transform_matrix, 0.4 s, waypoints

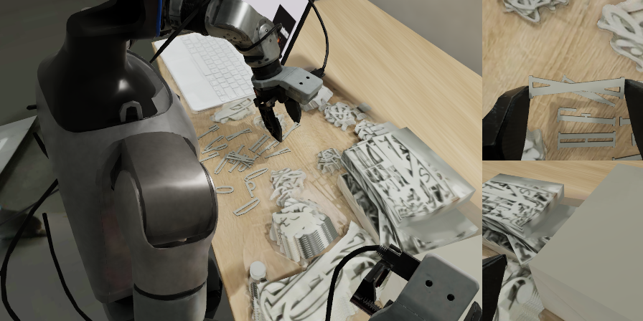R 231 -282 171, 88 37 -31, 37 -93 -6, 82. L 296 96 62, 17 -40 -90, -93 -38 0, 51. Camera -63 -392 622, 33 60 -73, 88 -48 0
right matrix: 0.307 0.370 0.877 0.231 0.065 -0.927 0.369 -0.282 0.949 -0.057 -0.309 0.171; gripper: 0.082
left matrix: 0.341 -0.925 0.166 0.296 -0.835 -0.379 -0.398 0.096 0.431 -0.003 -0.902 0.062; gripper: 0.051

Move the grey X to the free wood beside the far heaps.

right matrix: 0.307 0.370 0.877 0.231 0.065 -0.927 0.369 -0.282 0.949 -0.056 -0.309 0.171
left matrix: 0.201 -0.974 0.108 0.350 -0.883 -0.228 -0.410 0.089 0.424 -0.013 -0.905 0.041; gripper: 0.044
